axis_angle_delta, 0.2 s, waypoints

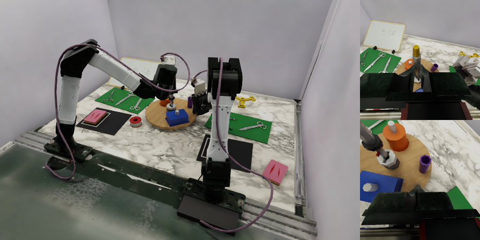R 415 -96 46, 50 71 -50, 82 -57 3, 0. L 391 16 180, 96 24 -12, 25 -97 3, 16. Camera -473 -370 673, 75 29 -59, 37 -93 0

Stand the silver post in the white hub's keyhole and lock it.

right position: -0.7 -0.3 -1.0; rotation: -0.36 0.92 -0.15 2.8
left position: 0.0 0.0 -0.6; rotation: 0.78 0.62 0.02 0.8; gripper: 0.0
